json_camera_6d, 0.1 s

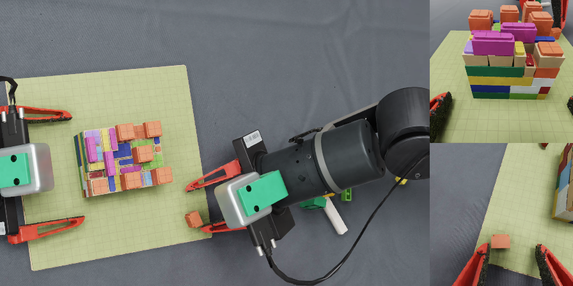R -7 66 735, -84 31 44, -36 -93 -3, 41. L -153 26 692, 72 -6 69, 14 99 -6, 98. Camera 704, 39 -11 -91
{"right": {"position": [-0.007, 0.066, 0.735], "rotation": [-0.404, 0.187, -0.895, -0.363, -0.931, -0.030], "gripper": 0.041}, "left": {"position": [-0.153, 0.026, 0.692], "rotation": [0.679, -0.143, -0.720, 0.144, 0.988, -0.060], "gripper": 0.098}}

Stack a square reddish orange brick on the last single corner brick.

{"right": {"position": [-0.009, 0.068, 0.721], "rotation": [-0.690, 0.323, -0.648, -0.374, -0.925, -0.062], "gripper": 0.041}, "left": {"position": [-0.157, 0.029, 0.697], "rotation": [0.686, -0.147, -0.712, 0.151, 0.987, -0.059], "gripper": 0.098}}
